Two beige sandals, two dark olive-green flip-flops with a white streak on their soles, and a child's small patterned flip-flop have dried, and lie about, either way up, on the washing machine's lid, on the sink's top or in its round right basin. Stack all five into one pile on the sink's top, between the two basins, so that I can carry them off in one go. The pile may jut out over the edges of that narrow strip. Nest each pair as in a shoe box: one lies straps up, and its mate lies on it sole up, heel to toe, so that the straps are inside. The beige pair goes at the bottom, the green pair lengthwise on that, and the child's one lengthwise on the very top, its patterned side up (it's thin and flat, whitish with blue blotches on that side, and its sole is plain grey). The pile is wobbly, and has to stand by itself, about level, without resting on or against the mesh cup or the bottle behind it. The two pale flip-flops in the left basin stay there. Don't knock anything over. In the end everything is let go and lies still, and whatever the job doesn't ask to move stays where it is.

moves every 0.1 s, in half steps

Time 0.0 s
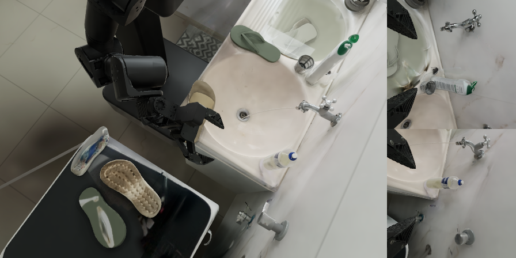C574 R526696290576559473469497405095e434687364 L617697431555558439425502434095e512687491

L497518493495488504500
L493536482492478509500
L470558463488472514500
L457568455488468517500
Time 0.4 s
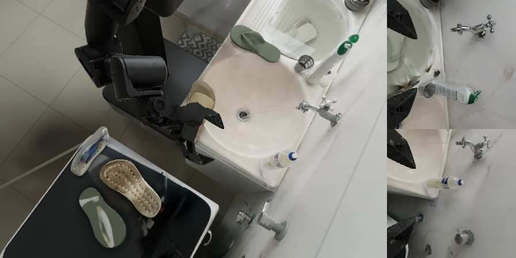C574 R526696290576559473469497405095e434687364 L615706428561559447438494422095e504688483

L438570452489474519500e433482497
L438564468497478515500
L423572472503482516500
L406582460502484519500
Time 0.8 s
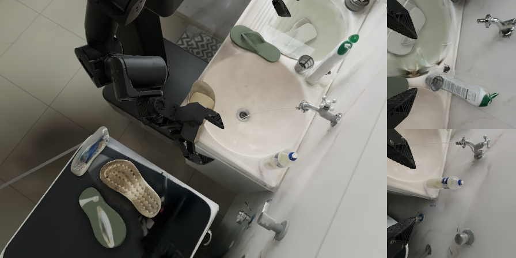C574 R526696290576559473469497405095e434687364 L602719420564564457454486412095e492683484

L387586458507492518500
L377582458513502516500
L380566465518516509500e486462562
L392550474522528502500e522468588
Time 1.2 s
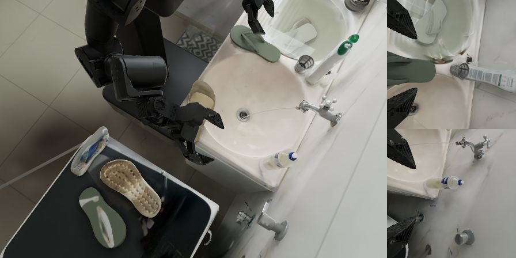C574 R526696290576559473469497405095e434687364 L581733413558572462452493413095e484676492

L433540490520526499500
L468530492510518500500
L492516499504510499500e527498527
L496504498e519498518
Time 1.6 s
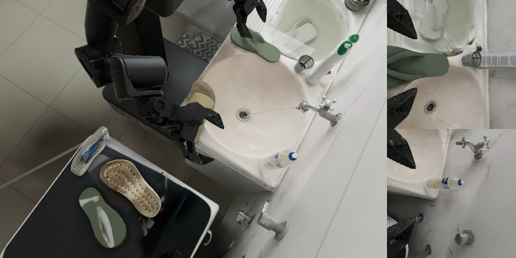C574 R526696290576559473469497405095e433687364 L574738413554575461442500418095e490674501

hold
hold
hold
R486508496489500509500 L503516495498498501500
R473516491478498520500 L505532491
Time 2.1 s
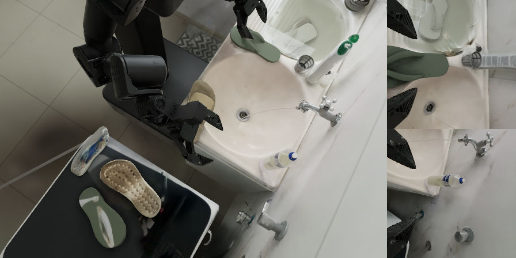C574 R524697288574560469468491406095e430685364 L575740412555574461443499418095e491675501

R445530485466480535500 L506548488497496503500
R426536478457462545500 L507554484494496502500e526512500
R407546467460454550500e373404463 L507554487e535512505
R407546470466450550500e389398458 L508552494
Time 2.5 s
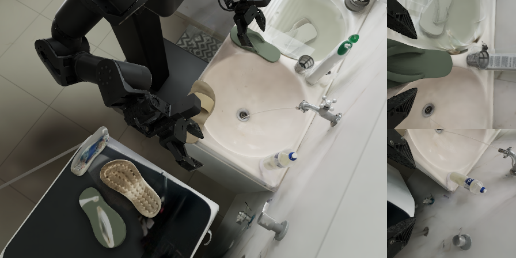C574 R511702283564571469503458409095e410671358 L577750409555574460445496417095e495677501

R403542462468448549500 L507540492
R408540466471444547500 L503530495
R407536461475444546500 L505516496e523506507
R410534462477444544500 L500510497e524502511
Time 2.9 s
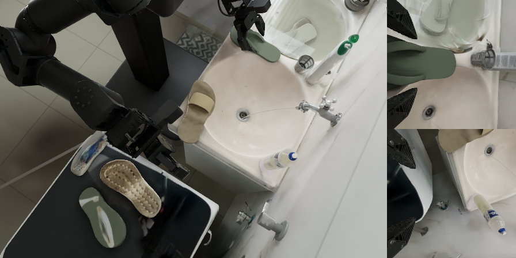C574 R497708278553582476547449428095e398655350 L577755408554574460445496417095e498678500

R413530459475442543500 L502506499502502499467
R416530462477440542500 L499504498501500502467
R417528461480438539500 L500502500500500500472
R420528461482436538500 L500500500500500500486e513498510
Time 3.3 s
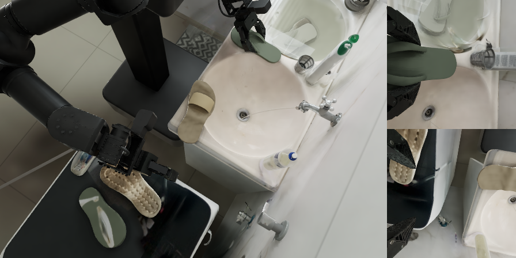C574 R479715270535592483588461474095e395638337 L578755408555574460445496417073e500679501

R423526459479434535500 L498502501501500502490e516498510
R426524459481434531500 L498502501500502500491
R430522461484434528500 L498502501500500500491
R437522463483432524500 L497502503
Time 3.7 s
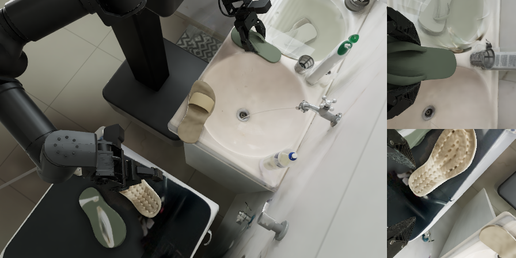C574 R464720262524596484594481527095e398630326 L578755408555574460444496417072e501679502

R451520468487438516500
R462516474490446510500
R478514479493456503500 Le515498509
R488516489499464498500 Le515498509
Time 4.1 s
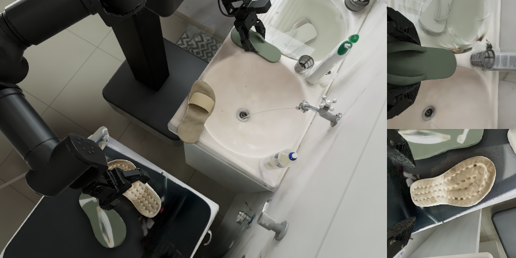C574 R457724257525596486578489561095e401628322 L578755408555574460445496417072e502678503

R495522497500478497500
R497524500502490499500
R497516503
R500506500
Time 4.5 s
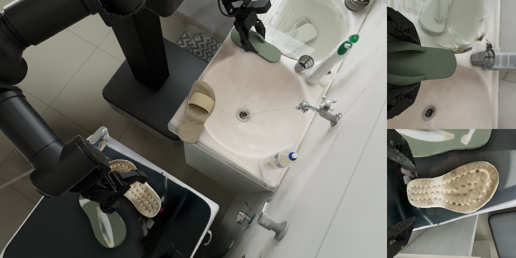C574 R456727257527596489573487567095e401627320 L578755408555574460444497417072e503678503

hold
hold
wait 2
R502516499497496500500 L500484487
R504532499496494498500 L500466477504500499490
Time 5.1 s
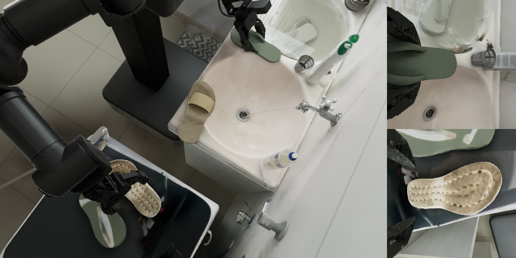C574 R457730256528595488572488568095e402627320 L577755408554575462444498417072e504680501

R504548505497494500500 L496456428509508498490
R505556503496494501500 L499452383510516497490
R508554504496494501500 L499466358508526501490
R507550502 L496486354510532502490
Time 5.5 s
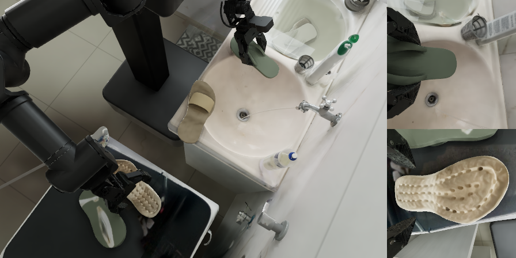C574 R458740256528595486569490571095e403628319 L573752388546581463433505426071e513689484

R506538501 L495506363511538507490
R507528499 L489518365509542511490e618518395
R507516499 L492532378509546511490e635498410
R504510499 L491544389509552511490
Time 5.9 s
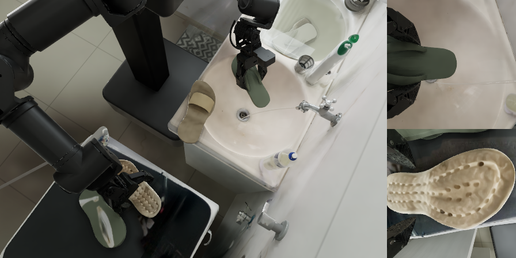C574 R459746257528595486569490572095e405629316 L566759362523588458412500453071e535692463

R502504499500500500468 L489556409506556513490
R502500499500500500468 L489564422504556515490
R502498499500500500472 L496576460500554513490
R501498502500500500483 L494582479496552514490
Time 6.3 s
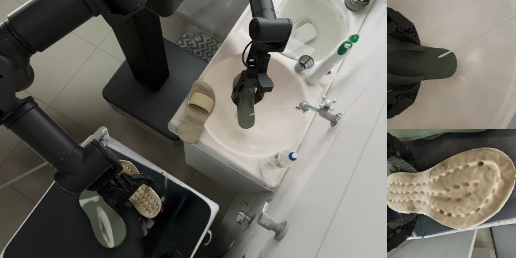C574 R459746256528595486569490572079e406630316 L560771348494589454402487488071e555685451

R501500502500500500485 L502590522495538509490
R501500502500500500485 L506582539491526505490
R500500503500500500485 L504562537497512503490
L505542522500502500490
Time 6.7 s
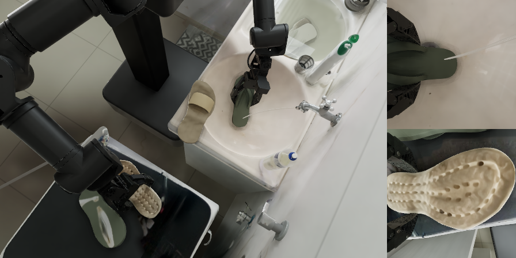C574 R459745256528595486569491572078e406630316 L559789354480586454402482509071e559682450

L500516497
L497510497
L501504494497500500525
L502502499497500500525
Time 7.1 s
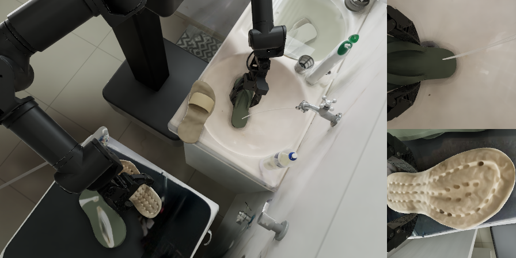C574 R459745256528595486569491572078e405630316 L559791354479586453402482510074e558682449

L503500500498500501520
L503498500500500500509
L506498498
L505494493
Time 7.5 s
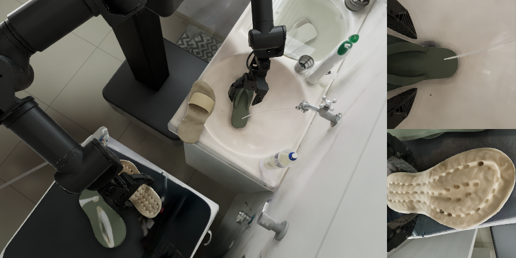C574 R459745256528595486569491572078e405630316 L559792354479586454402481510096e558682449

L503496495
hold
hold
hold
L503490500
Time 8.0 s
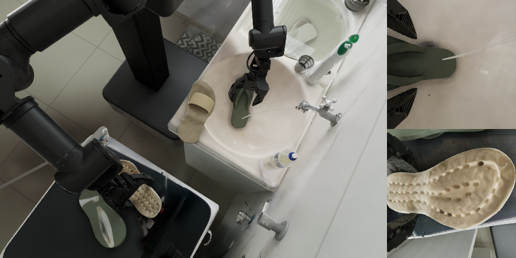C574 R459745256528595486569491572078e405630316 L559791354479586453402481510096e559682449

L504480502
L510456500
L513438497
L518424493
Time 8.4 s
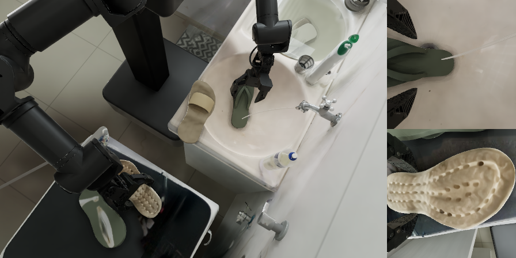C574 R459745256528595486569491572078e405630316 L560782355479586454402481510096e562681453

L517422496
L516436495
L513452494
L507474497
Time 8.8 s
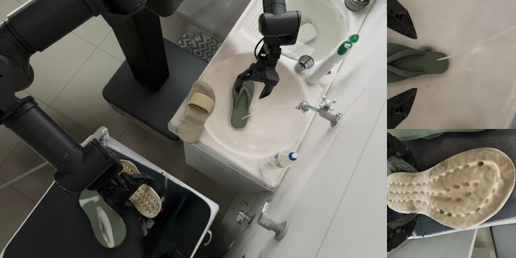C574 R459745256528595486569491572078e405630316 L562771354479586453402481510096e566678457

L506490498
hold
hold
R507478505499508496490 L495490494492500499500
R512458511498514491490 L486480488486502498500
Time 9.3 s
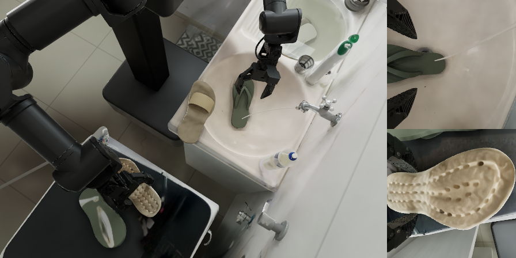C574 R460743258528595485571490569078e403630319 L562769353480584450402483511096e566678460

R544444539504528479490 L479464496474510493500
R569442570509540467490 L477446500463516489500
R589452588516536462490 L474450516463518486500
R592462593520530464490 L471452518463520486500
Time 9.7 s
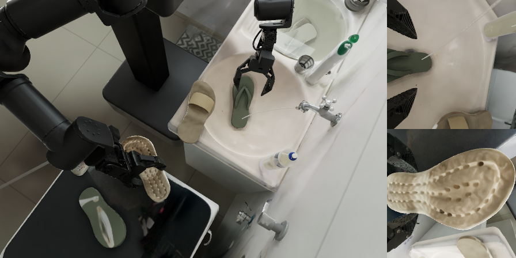C574 R471734271542590484582471550078e396635332 L560758352481572433403495522096e566677472

R596470595521522465490 L472456520466518486500
R596474597524518466490 L476458522466518486500
R596478597527514466490 L476458522466518486500
R597480599527510466490 L480462523467516485500
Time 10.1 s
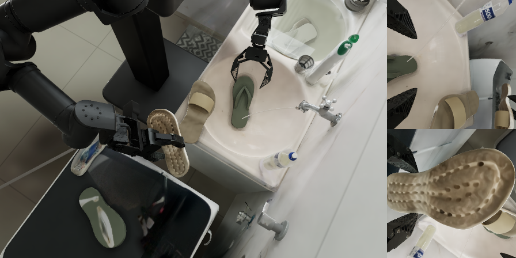C574 R493729294563578493576441529078e394643342 L556746355478551417408517535096e565674486

R599480600529504466490 L483464524469516484500
R599480600531502468490 L486466524470518485500
R599480598530500471490 L488464523470518485500e485502520
R601480601532496469490 L490464523469516484500e484506513
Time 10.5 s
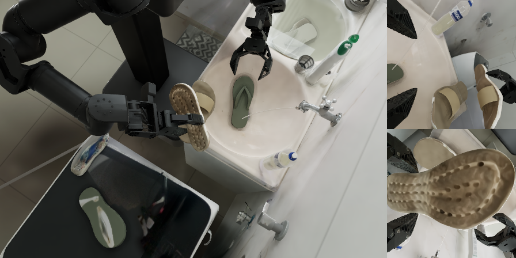C574 R512726316578562509561421512078e397650345 L553736358471533410416537540096e564673490

R602480598535492470490 L492462522467514485500
R599482598534490472490 L495464522467516485500
R599482598537486476490 L495462522469518484500
R600480599541484477490 L498460520468516482500
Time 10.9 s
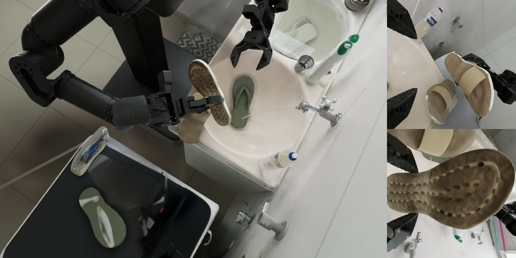C574 R531723338586541530545411491078e406661341 L550727363462514409427557539096e563674489

R599482592543478483490 L499456518467518481500
R599480592546472487490 L498458520467520481500
R585482568542468495490 L501460514471516483500
R570484552540466502490 L502466509475516484500
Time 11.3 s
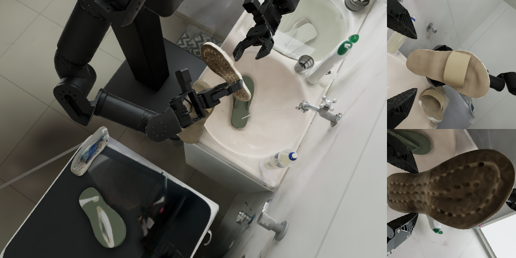C574 R547721357578522558546416470078e425673332 L548718367450498414441574533096e565676482

R546486519522476502490 L499476498481510489500
R527490499510484502490 L500488487491504495500
R512494496504492502490 L495496494
R507498492
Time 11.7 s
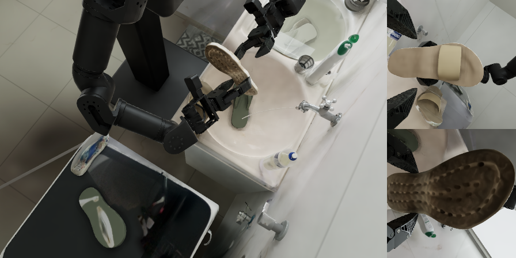C574 R551720359571518568551420467078e437676326 L548715366447494416445578530096e566677478

R503496495
R503498495
R503496495
R503496495
R502498496
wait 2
L489496480
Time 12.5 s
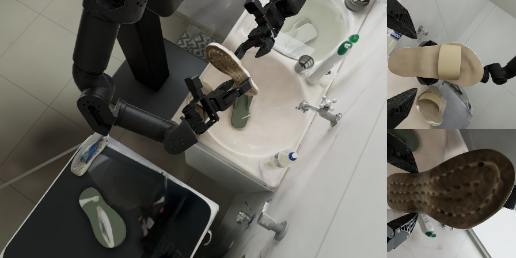C574 R551719359571518568551420468078e437675326 L548715366447495416445578530096e566677478

L480494462
L468490451
L466492448500502500500
L468492457
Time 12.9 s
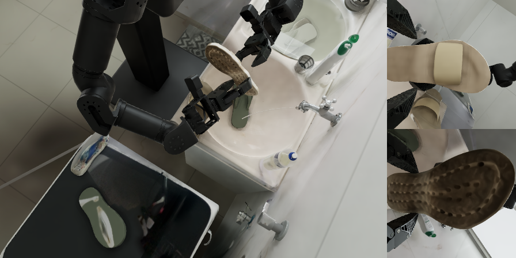C574 R551719359571518568551420468078e437675326 L543714356447495415445578530096e564679474

L471494464
L480498478
L484498487
L493502495500502500470
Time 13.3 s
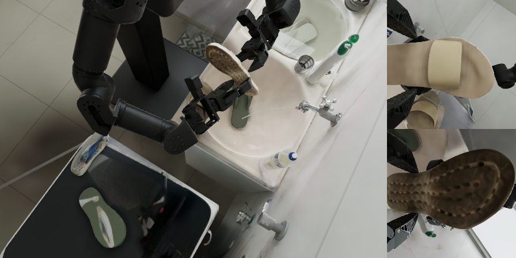C574 R551719359571518568551420468078e437675326 L540713352447495416445578530094e564680472

L493502498500502500470
L497502500502500499475
L496500501500500500486
L493500501500500500488
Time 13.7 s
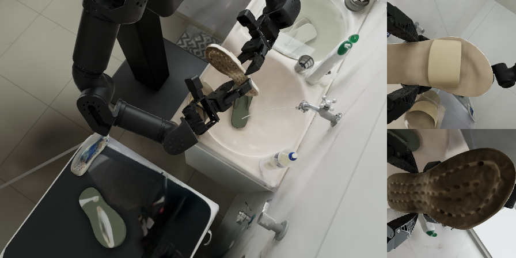C574 R552719358572518567551420468078e437675325 L540714351447495416446579530079e564680471

L493500501500502500488
L496498501500502500488
L494500499
L494500499
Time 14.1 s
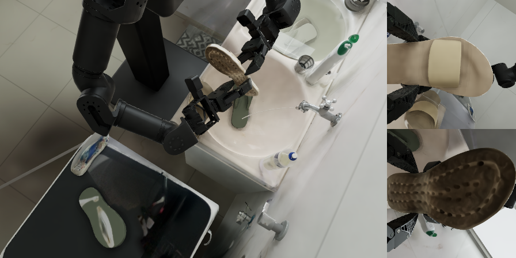C574 R552719358572518567551420468078e437675325 L540714351447495416446579530079e564680471

L496500501
L496500501
L496500501
L496500501
L496500501
L496500501
R498500501500498500517 L496500501
R498500501500498500517 L496500501
R500500500500500500513
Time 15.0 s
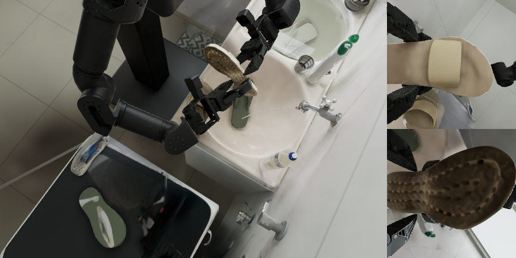C574 R551719359571518568551420468087e437675325 L539714352446495416446579530079e564680471

R502502496500502500507
R502502496
hold
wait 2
R494500492
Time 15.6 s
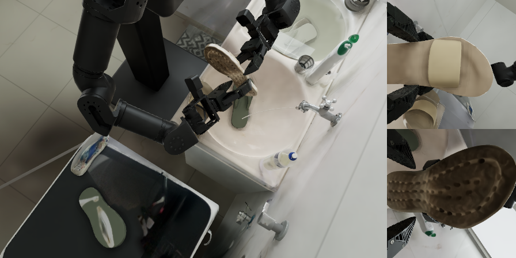C574 R552719359571518568550420468094e437675325 L539714352446495416446579530079e564680471

R487498487
R467492472
R453488458
R442490444 L511510514505502491490
